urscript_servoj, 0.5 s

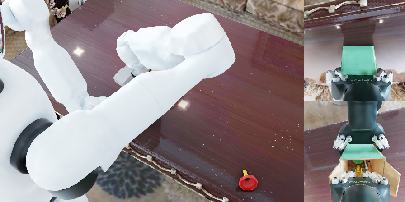R joints 42 74 -99 91 -6 1 -53, 505 -49 83, 23 -4 -97, 20 98 0, 17. L joints -19 -78 102 -105 76 34 70, 482 -39 54, 80 -15 -58, 18 98 0, 89. Camera -165 -493 1064, 52 34 -78, 54 -84 0
servoj([0.7317, 1.2918, -1.7282, 1.5860, -0.1008, 0.0219, -0.9187]) # right
rq_move(212) # right
servoj([-0.3361, -1.3602, 1.7804, -1.8257, 1.3221, 0.5899, 1.2177]) # left
rq_move(30) # left

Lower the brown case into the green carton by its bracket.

servoj([0.8827, 1.2146, -1.6255, 1.7305, -0.0151, 0.0334, -1.0636]) # right
rq_move(215) # right
rq_move(134) # left
